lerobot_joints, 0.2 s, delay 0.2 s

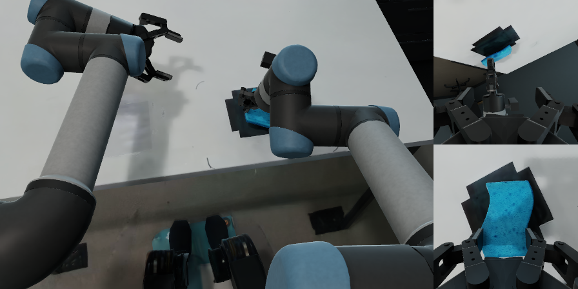R joints -189 -67 97 -138 -83 15, 693 -186 58, 33 7 -94, -34 -92 -19, 55. L joints -191 -42 50 -99 -153 -67, 774 10 187, -16 -87 -46, 87 -35 36, 85. Camera 136 -9 856, 51 -6 -86, -12 -99 0
{"right_j1.pos": -188.5, "right_j2.pos": -67.3, "right_j3.pos": 97.2, "right_j4.pos": -138.5, "right_j5.pos": -82.9, "right_j6.pos": 14.8, "right_grip.pos": 65, "left_j1.pos": -190.9, "left_j2.pos": -42.1, "left_j3.pos": 49.7, "left_j4.pos": -98.6, "left_j5.pos": -153.0, "left_j6.pos": -67.4, "left_grip.pos": 100}

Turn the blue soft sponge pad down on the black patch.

{"right_j1.pos": -185.3, "right_j2.pos": -64.8, "right_j3.pos": 102.3, "right_j4.pos": -151.0, "right_j5.pos": -92.4, "right_j6.pos": 5.4, "right_grip.pos": 18, "left_j1.pos": -190.8, "left_j2.pos": -42.3, "left_j3.pos": 49.6, "left_j4.pos": -98.6, "left_j5.pos": -152.9, "left_j6.pos": -67.3, "left_grip.pos": 100}
